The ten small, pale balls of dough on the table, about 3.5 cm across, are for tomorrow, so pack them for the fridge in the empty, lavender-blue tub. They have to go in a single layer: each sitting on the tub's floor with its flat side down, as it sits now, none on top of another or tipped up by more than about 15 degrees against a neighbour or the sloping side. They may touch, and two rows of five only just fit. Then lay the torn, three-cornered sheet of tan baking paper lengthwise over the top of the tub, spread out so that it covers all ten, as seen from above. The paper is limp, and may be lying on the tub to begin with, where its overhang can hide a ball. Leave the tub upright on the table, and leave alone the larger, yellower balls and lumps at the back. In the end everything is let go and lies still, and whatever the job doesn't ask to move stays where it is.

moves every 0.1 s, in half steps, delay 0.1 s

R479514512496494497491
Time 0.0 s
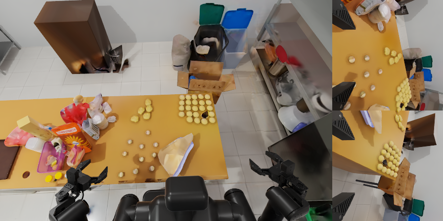C561 R623741310469556577592499538108e608756212 L400745300529558576594500465108e416750192

R461528523491486492491
R425548538484472487483
R403560548481464484487e559462510
R384560549478458486482e573454531
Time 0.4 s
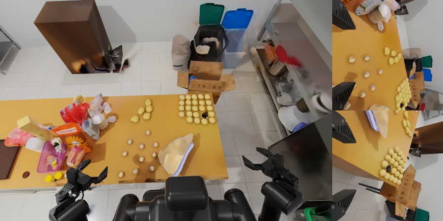C561 R613748316464563569587496549096e612754214 L400745300529558576594500465108e416750192

R382556540478456486488
R375544535481452484483
R370536528480450486488
R368522519485446485483
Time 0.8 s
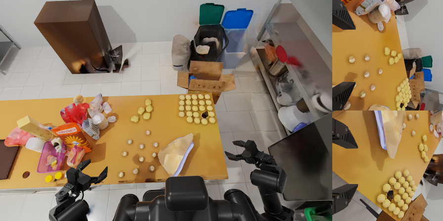C561 R589758324453576546567497574077e627745226 L400745300529558576594500465108e416750192

R369514511487444485488
R376504500491444486483
R385496494494444487488
R398492488498446487483
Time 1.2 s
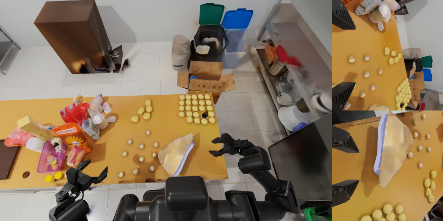C561 R563761325448583519534500594060e635734251 L400745300529558576594500465108e416750192

R411490485503450486488
R418494480505450485483
R421498476507448485488e479456586
R425506475510444482491e470462582
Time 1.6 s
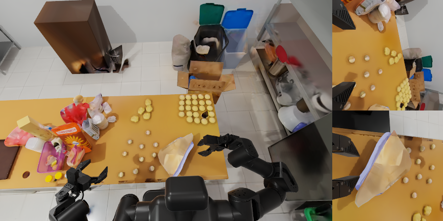C561 R544760320453588501497497600042e633725270 L400745300529558576594500465108e416750192

R428514472512440478500
R432528472515438476500
R440538474515436474500
R451552478516438471500
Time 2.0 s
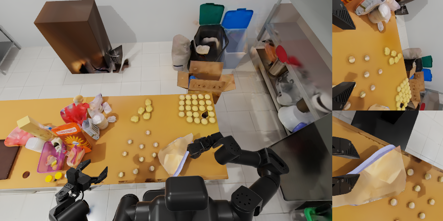C561 R530764315468594492455492589036e625720286 L400745300529558576594500465108e416750192

R457562481518440469500
R466566485516448471500e437470561
R474566489514454472500e440466556
R488550500512468478500
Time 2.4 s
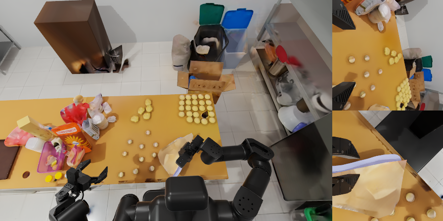C561 R522776311490599496423495564036e613717298 L400745300529558576594500465108e416750192

R492536498507478485500
R498518502504490493500
R500506502e495486507
Re499486504
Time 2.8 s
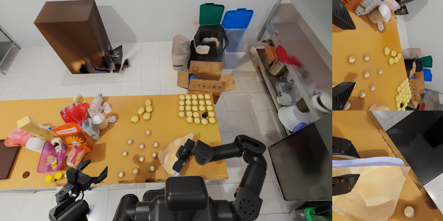C561 R520782311499600499415500553036e607714302 L400745300529558576594500465108e416750192

hold
hold
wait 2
R498518500
R496536501500498500500
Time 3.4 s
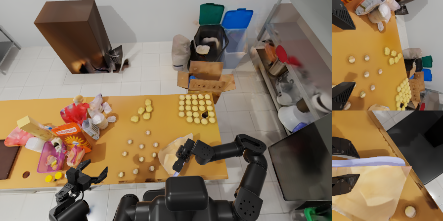C561 R520782311499600500415499553036e607713303 L400745300529558576594500465108e416750192

R496548501
R498548502
R500538500e495498503
R502528500e497492504
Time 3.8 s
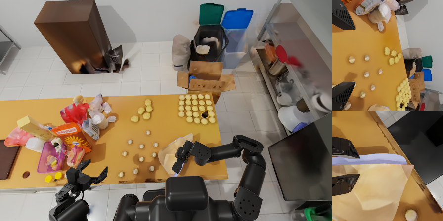C561 R519790311499600500414499552036e606716303 L400745300529558576594500465108e416750192

R504514503500498498464
R502508502500500500464
R500504502500500500474
R502502502500500500493
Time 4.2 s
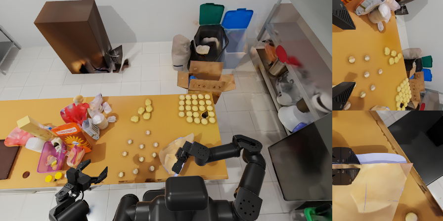C561 R519793311499600500414499551008e605715303 L400745300529558576594500465108e416750192

R502502502500500500492
R502502500500500500492
hold
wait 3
R500476502 L513506507495510507491
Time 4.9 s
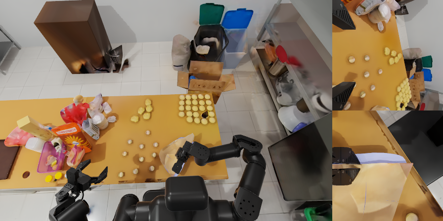C561 R519793311499600500414500551009e605715303 L400745300529558576594500465108e415749193

R497452504 L526510515489520514491
R490412508 L546520525481536523483
R488388508 L559528530478546528487
R489376514 L569536534478550530482
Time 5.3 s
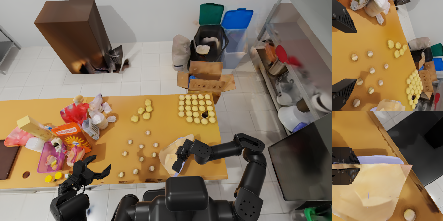C561 R520783311501600498414501551009e606710304 L406747304534568565585507448097e406742195

R493376515 L571540532478550530487
R507378518504498503492e512422500 L575542533478552530483
R519380520504496503492e524418490 L575542533480554529488
R552400537506492501492 L579548532482556529483
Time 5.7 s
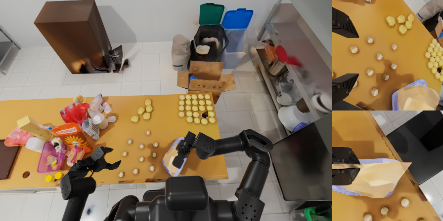C561 R521760313500600498413501550009e608699304 L421754312537583541558514420078e389727209

R577424544504490501492 L581552532484556528487
R599456544502492500492 L586556529486556528482
R606474543502490502492e581486428 L587558525488554528488
R610490540500490502492e573490427 L588560521492556529491
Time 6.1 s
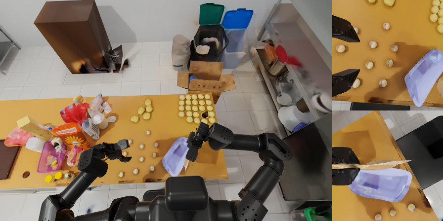C561 R536747320500600500409500542009e620693295 L438764319530593520520514403060e380709234

R614496543502490500492 L588566519492556529500
R612504540500490500492 L589570513490554529500
R612508540500490500492 L588572511492554529500
R611516538500492500492 L580566506493550527500
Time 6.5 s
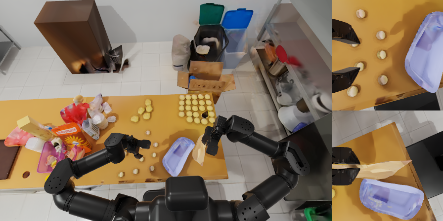C561 R558747328499600500406499533009e632693283 L457777323516599506478509403054e387689266

R611520538500492500492 L573560504495544524500
R599522534498492498492 L550542504497530516500
R590520532498492498492 L535530501496520511500
R563516523 L516514503499508506500
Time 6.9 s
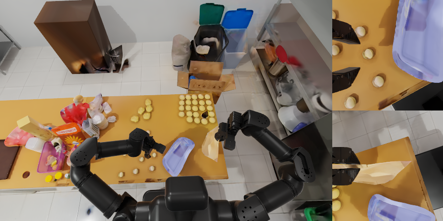C561 R579750335500600500403500526009e636695276 L469787324502600500452501412054e402684287

R544510515500498500492 L506504501
R519504506
R507502504
hold
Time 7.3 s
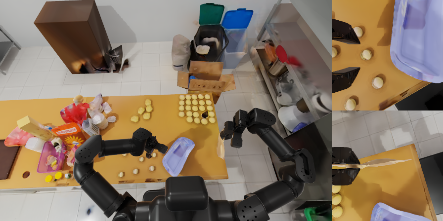C561 R586752337500600500403500524009e637696275 L471788324500600500450500413054e405684290

hold
hold
hold
hold
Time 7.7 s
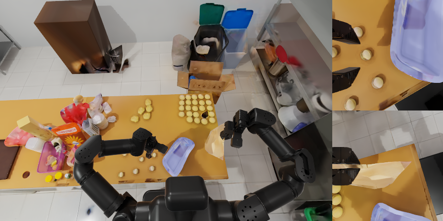C561 R586752337500600500403500524009e637696275 L471788324500600500450500413054e405684290

hold
hold
hold
hold
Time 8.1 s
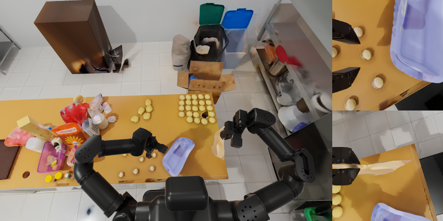C561 R586752338500600500403500524009e637696275 L471788324500600500450500413054e405684290

hold
hold
hold
hold
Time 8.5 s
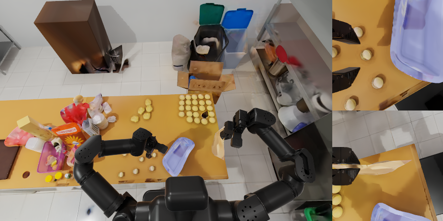C561 R586752338500600500403500524009e637696275 L471788324500600500450500413054e405684290

hold
hold
hold
hold
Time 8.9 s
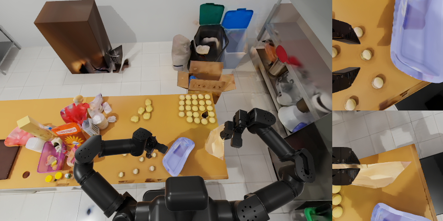C561 R586752338500600500403500524009e637696275 L471788324500600500450500413054e405684290

hold
hold
hold
hold
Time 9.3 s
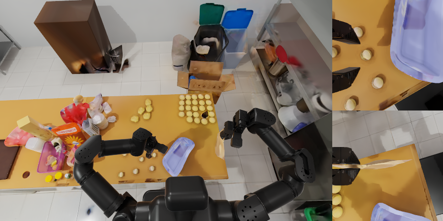C561 R586752338500600500403500524009e637696275 L471788324500600500450500413054e405684290

hold
hold
hold
hold
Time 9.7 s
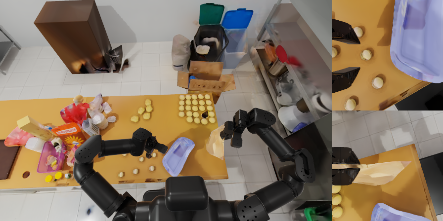C561 R586752338500600500403500524009e637696275 L471788324500600500450500413054e405684290

hold
hold
hold
hold
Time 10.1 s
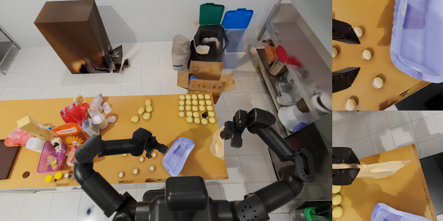C561 R586752338500600500403500524009e637696275 L471788324500600500450500413054e405684290

hold
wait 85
L500516500
L502532500
L502552500
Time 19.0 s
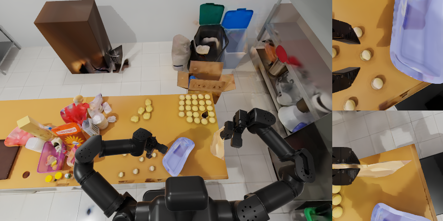C561 R586752338500600500403500524009e637696275 L471790324501600501450501413054e405685290

L502564500
L500566498
L498560498
L498544500
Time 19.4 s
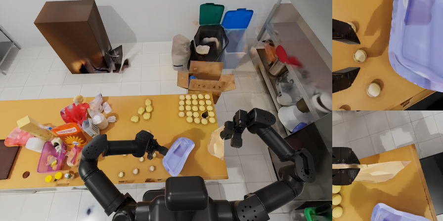C561 R586752338500600500403500524009e637696275 L471801324501600501450501413054e408691293

L498532498
L500518500498502500466
L500512500498502500466
L500504502500500502474
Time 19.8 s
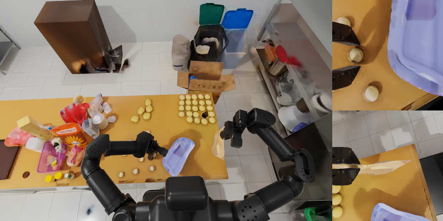C561 R586752338500600500403500524009e637696275 L471807324501600500450500414039e409694294

L500502500500500502490
L500502500500500500495
L500502500500500500495
L500502500500500500495
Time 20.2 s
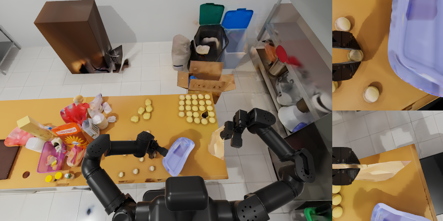C561 R586752338500600500403500524009e637696275 L471807324500600500450500413026e409694295

L500502500500500500505
hold
hold
L500482500
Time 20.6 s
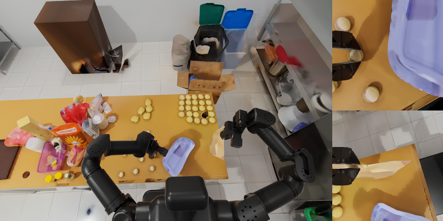C561 R586752338500600500403500524009e637696275 L471807324500600500450500413026e409694294

L500462500
L506418499
L512388500
L545406490
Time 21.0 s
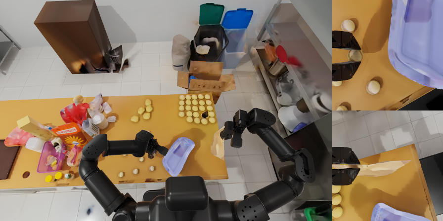C561 R586752338500600500403500524009e637696275 L471797323500600498450498413026e408690294

L572438475504502499500
L607472452502506500500
L627488443500508500500
L630498438498508498500
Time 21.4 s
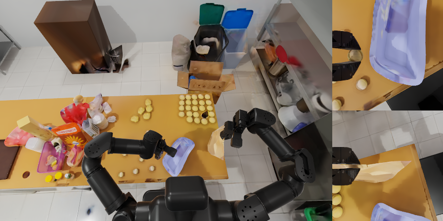C561 R586752338500600500403500524009e637696275 L487786317499600500450500413026e416686298

L623498443500506498500
L590498458
L560496473
L526498491
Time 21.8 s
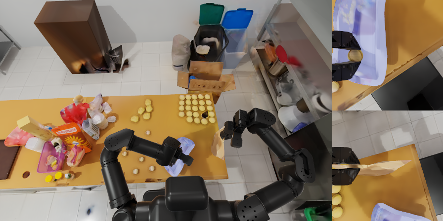C561 R586752338500600500403500524009e637696275 L508786307500600500447500415026e434691306

L511498496
hold
hold
hold
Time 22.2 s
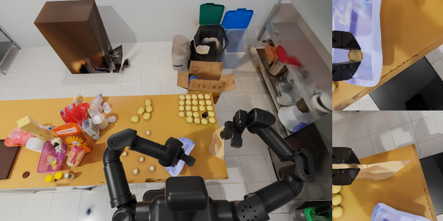C561 R586752338500600500403500524009e637696275 L510786306500600500447500415026e437692307

hold
hold
hold
hold
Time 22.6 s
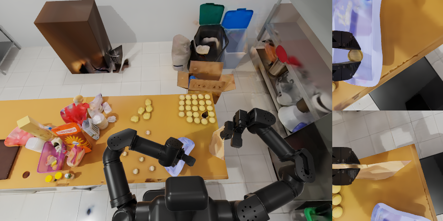C561 R586752338500600500403500524009e637696275 L510786306500600500447500415026e437692307

hold
hold
hold
L500516500
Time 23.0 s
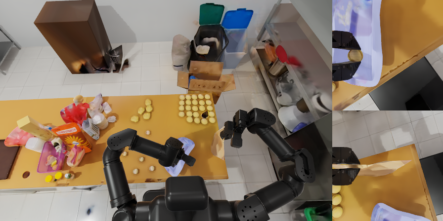C561 R586752338500600500403500524009e637696275 L510786306500600500447500415026e437692307

L500532500
L498554498
L498568498
L497568495
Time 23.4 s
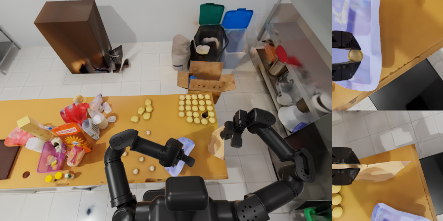C561 R586752338500600500403500524009e637696275 L510793307500600501447501415026e437696308

L497562495
L499546496
L499534496
L500520498500500500514
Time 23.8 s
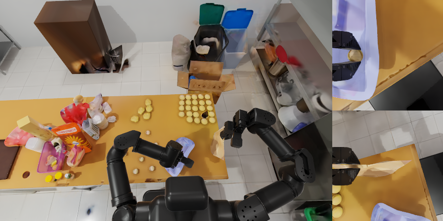C561 R586752338500600500403500524009e637696275 L510803307500600500447500415026e439702308

L498514498500500500512
L500506498500502500509
L500504500
hold
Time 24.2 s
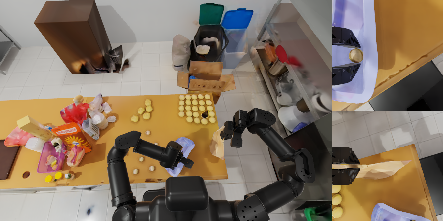C561 R586752338500600500403500524009e637696275 L510805306500600500447500415037e439703308

hold
hold
hold
hold
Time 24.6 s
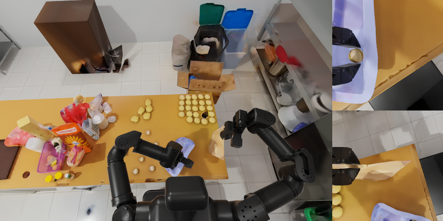C561 R586752338500600500403500524009e637696275 L510805307500600500447500416037e439703308

hold
hold
hold
hold
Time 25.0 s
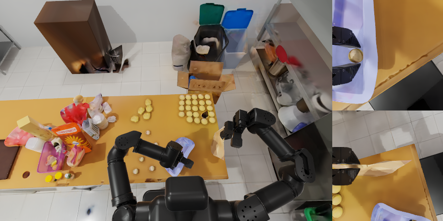C561 R586752338500600500403500524009e637696275 L510805307500600500446500416037e439703308

hold
hold
hold
hold
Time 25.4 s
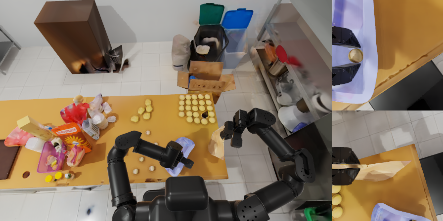C561 R586752338500600500403500524009e637696275 L510805307500600500446500416037e439703308

hold
hold
hold
hold
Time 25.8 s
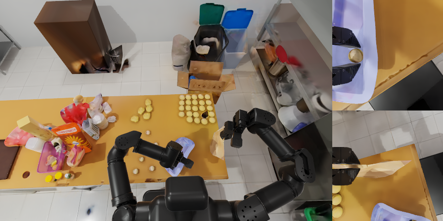C561 R586752338500600500403500524009e637696275 L510805307500600500446500416037e439703308

hold
hold
hold
hold
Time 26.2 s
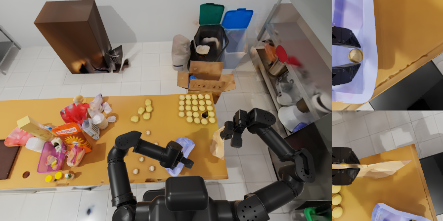C561 R586752338500600500403500524009e637696275 L510805307500600500446500416037e439703308

hold
hold
hold
hold
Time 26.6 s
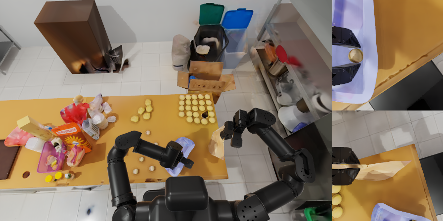C561 R586752338500600500403500524009e637696275 L510805307500600500446500416037e439703308

hold
hold
hold
hold
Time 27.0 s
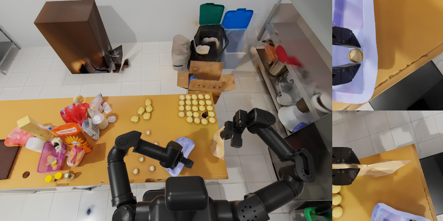C561 R586752338500600500403500524009e637696275 L510805307500600500446500416037e439703308

hold
hold
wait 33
L500482500
L500464500
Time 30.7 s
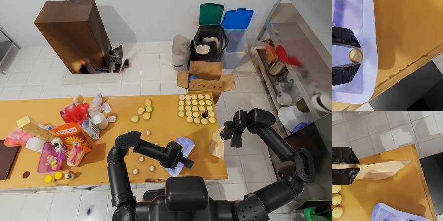C561 R586752338500600500403500524009e637696275 L510805307500600500446500416037e438702308

L488422498500500498517
L476390495500498498517
L444394495502500498513
L414414491502502498505
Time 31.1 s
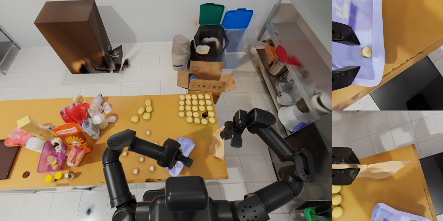C561 R586752338500600500403500524009e637696275 L506789306500600499447499415050e432694306

L385462484
L375498482
L375548471
L385576473
